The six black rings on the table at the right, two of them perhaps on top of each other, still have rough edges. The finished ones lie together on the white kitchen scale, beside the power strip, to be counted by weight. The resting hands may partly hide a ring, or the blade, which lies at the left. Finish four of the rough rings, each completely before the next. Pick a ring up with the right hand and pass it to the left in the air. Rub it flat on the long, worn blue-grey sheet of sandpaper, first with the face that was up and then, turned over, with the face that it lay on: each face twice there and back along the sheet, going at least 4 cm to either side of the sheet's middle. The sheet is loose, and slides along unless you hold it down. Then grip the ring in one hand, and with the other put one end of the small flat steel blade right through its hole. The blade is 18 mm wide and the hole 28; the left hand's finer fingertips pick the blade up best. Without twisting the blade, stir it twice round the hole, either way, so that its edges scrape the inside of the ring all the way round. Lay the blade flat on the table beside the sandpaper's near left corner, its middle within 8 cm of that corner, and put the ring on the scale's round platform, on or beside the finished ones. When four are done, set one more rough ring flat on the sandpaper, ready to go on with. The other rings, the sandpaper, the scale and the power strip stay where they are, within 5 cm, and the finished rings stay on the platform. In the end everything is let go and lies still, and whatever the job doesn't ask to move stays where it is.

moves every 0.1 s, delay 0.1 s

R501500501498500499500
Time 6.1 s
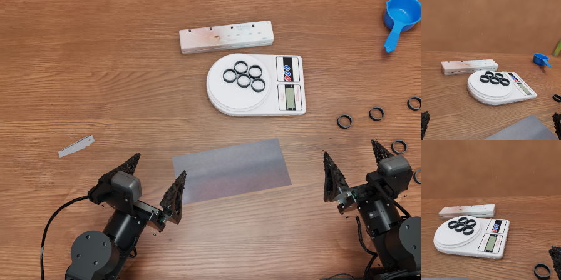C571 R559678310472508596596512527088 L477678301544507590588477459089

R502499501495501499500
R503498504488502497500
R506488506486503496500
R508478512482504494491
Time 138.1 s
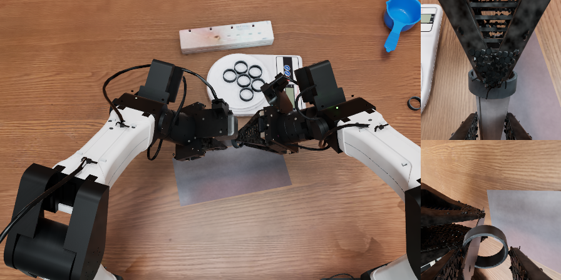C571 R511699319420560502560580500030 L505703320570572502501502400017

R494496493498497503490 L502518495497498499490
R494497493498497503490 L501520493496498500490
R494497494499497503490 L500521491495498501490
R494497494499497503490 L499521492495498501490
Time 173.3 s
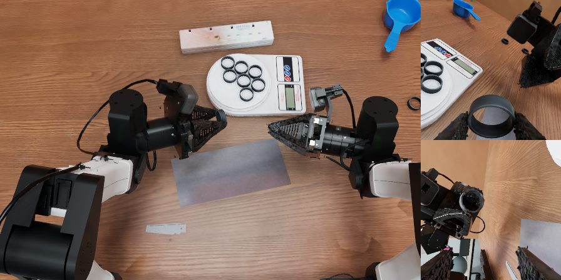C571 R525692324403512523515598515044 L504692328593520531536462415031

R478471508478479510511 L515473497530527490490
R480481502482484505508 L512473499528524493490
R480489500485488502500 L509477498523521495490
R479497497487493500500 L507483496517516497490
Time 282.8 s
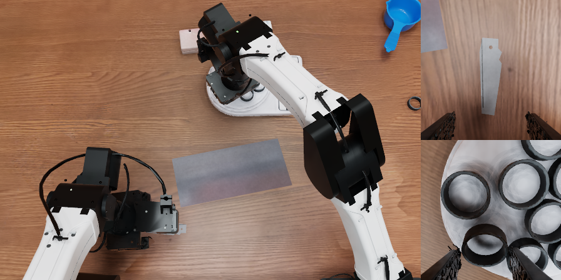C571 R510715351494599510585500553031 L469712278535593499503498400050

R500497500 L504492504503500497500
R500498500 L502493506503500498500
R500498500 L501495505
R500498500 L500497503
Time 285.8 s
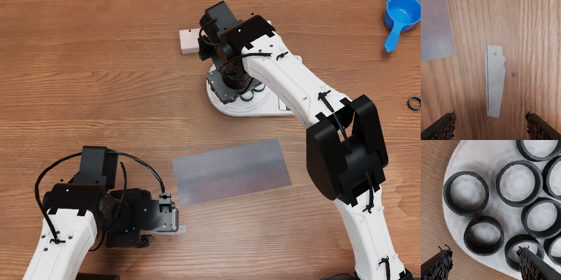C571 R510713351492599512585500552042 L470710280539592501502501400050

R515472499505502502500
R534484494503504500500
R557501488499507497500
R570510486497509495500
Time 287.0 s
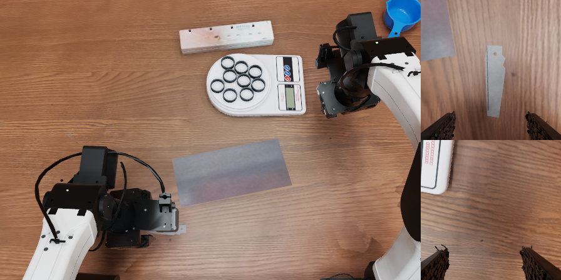C571 R571709337501600510598497522047 L470710280538592501502501400050

R569512482495504500500
R569512482495504501500
R569512482495503501500
R568514482494503502500
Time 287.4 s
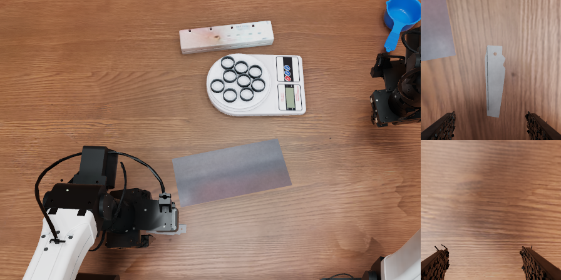C571 R594710332503600506599496511047 L470710280538592501502501400050

R565517482493502503500
R562519485493502504500
R546517492495500504505
R531514497497498504505
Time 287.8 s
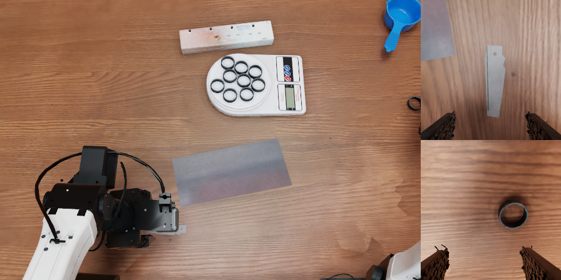C571 R617712325503600502600497501048 L470710280538592501502501400050

R513511501497496504500
R504511503498496504500
R499511504498497504500
R499511504498497504500
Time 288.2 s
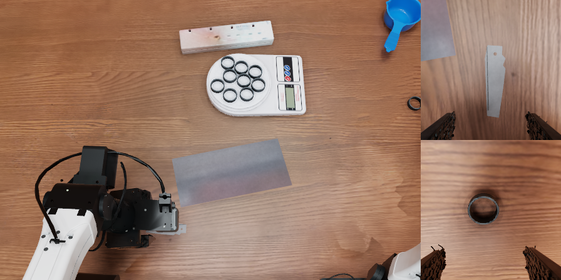C571 R623712324503600501600497501051 L470710280538592501502501400050

R499511504498498504500
R499511504498498504500
R498510502498499503500
R498505502
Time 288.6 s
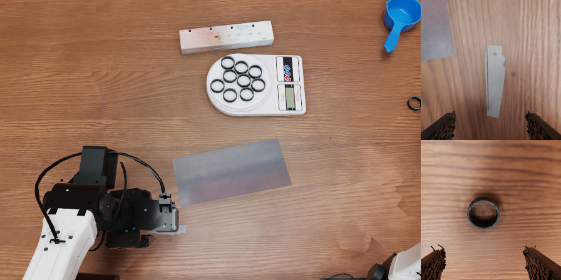C571 R623715324501600499600499502051 L470710280538592501502501400050

R499501502
hold
hold
hold
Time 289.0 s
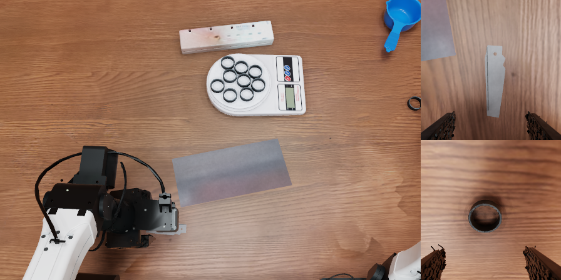C571 R623715325500600499600500502051 L470710280538592501502501400050

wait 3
R500506501
R500511502
R499520502
R499525502
R497526497
R494525492
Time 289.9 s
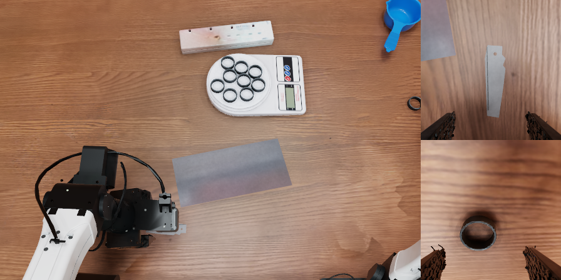C571 R624721327501600501600499503051 L470710280538592501502501400050

R494518492
R494511493
R495507494
R495507494
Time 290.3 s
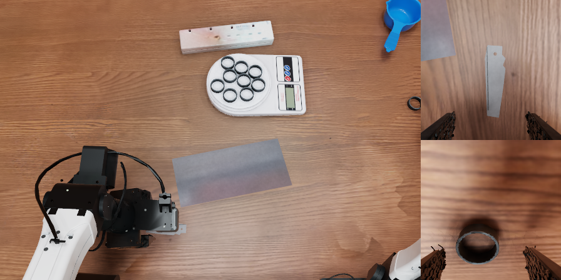C571 R624723326500600500600500502051 L470710280538592501502501400050

R495507494
R495507494
R496505495
R497503498
hold
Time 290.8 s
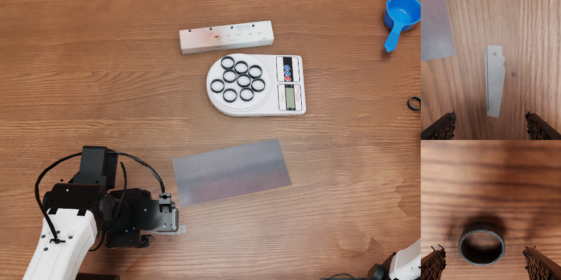C571 R623725325499600498600501503051 L470710280538592501502501400050

hold
hold
hold
hold
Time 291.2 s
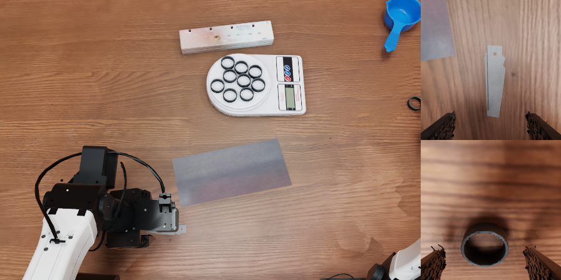C571 R623725325499600498600501502051 L470710280538592501502501400050

R501499500500500500460
R501499500500500500460
R500499500501499500469
R500499500500499500470
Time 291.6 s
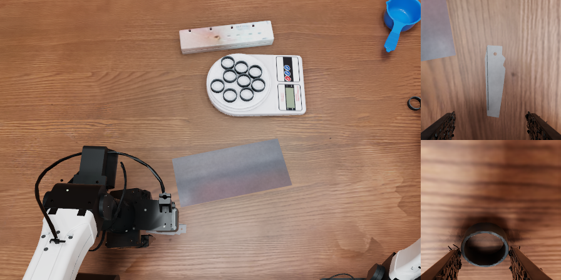C571 R623725325499600498600501502030 L470710280538592501502501400050

R500499500500500500470
R501499500500500500470
R501491500
R501483500
R498470501
R497456505503499498490
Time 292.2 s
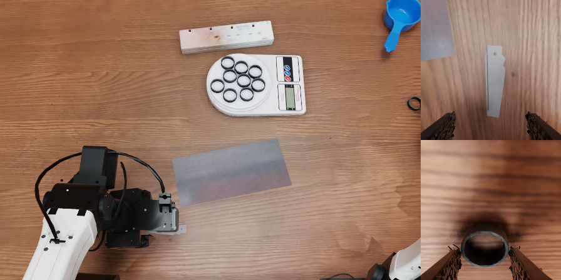C571 R621725322497600494600504502030 L470710280538592501502501400050

R479456509506497496490
R461460509508496495490
R440473501506495497490
R431486492503496498490
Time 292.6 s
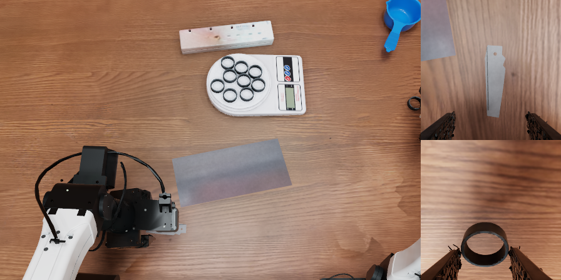C571 R612715323499600497600501508030 L470710280538592501502501400050

R428492489502498499490
R429492491503499499490
R430491492503500499490
R429491492504501499490
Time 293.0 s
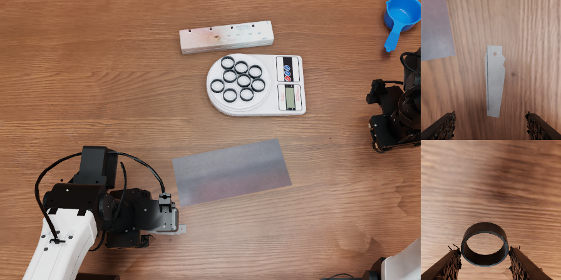C571 R586715319499600495598501517030 L470710280538592501502501400050

R428492492504501499490
R429493491504501499490
R430493492504502499490
R430493492503502500490
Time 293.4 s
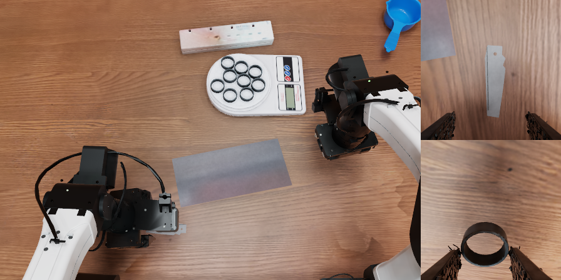C571 R557715315501600496596500526030 L470710280538592501502501400050

R429493494503502500490
R427493498504502500490
R425495497503502500490
R426495496502502500490
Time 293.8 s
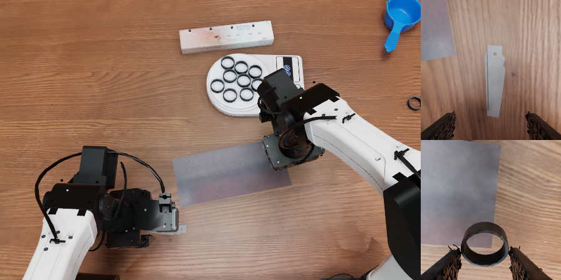C571 R535715311500600498595500532030 L470710280538592501502501400050

R435497498502502500490
R442499500503503500490
R462505501503503500490
R477510503502503500490
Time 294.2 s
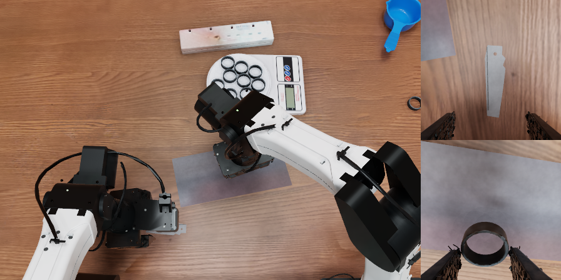C571 R512716308501600497594500535030 L470710280538592501502501400050

R490514506502503500490
R493517508503503500490
R496517506
R501518501
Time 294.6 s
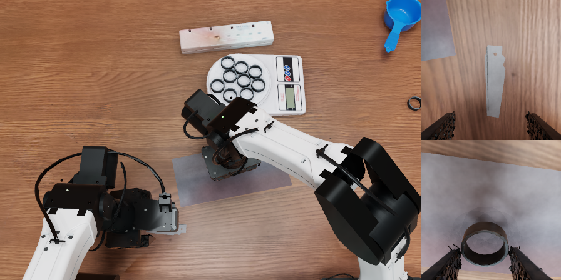C571 R508721309499600499595501533030 L470710280538592501502501400050

R504514500
R504508500
R502504501
R502503502
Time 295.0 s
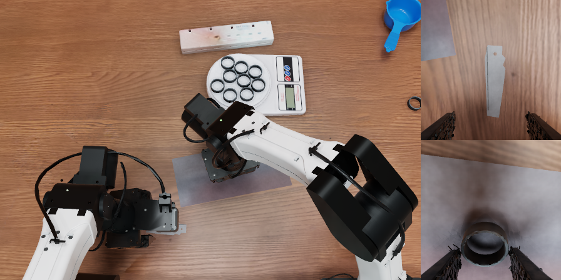C571 R509724309500600499595501532030 L470710280538592501502501400050

R502503502
R502502501
R502502501
hold
hold
